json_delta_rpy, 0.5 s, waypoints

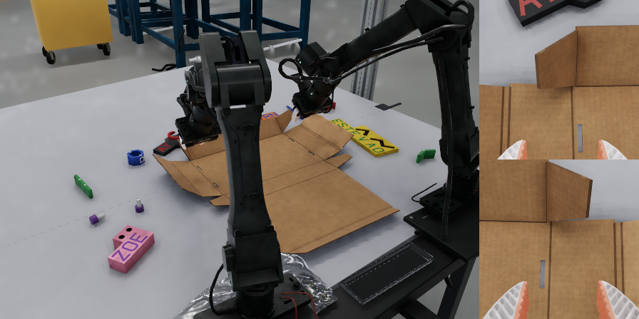R 455 -203 83, 56 -2 -83, -2 -100 1, 39. L 482 140 89, 58 -4 -81, -7 -100 0, 40. Camera -404 589 625, 71 -48 -51, -56 -83 0

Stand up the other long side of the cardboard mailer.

{"right": {"position": {"x": -163.0, "y": -41.8, "z": 0.3}, "rotation": {"roll": 27.0, "pitch": 7.1, "yaw": 1.9}, "grip": 0.37}, "left": {"position": {"x": -167.4, "y": 55.8, "z": -6.3}, "rotation": {"roll": -25.7, "pitch": 10.9, "yaw": -3.8}, "grip": 0.36}}
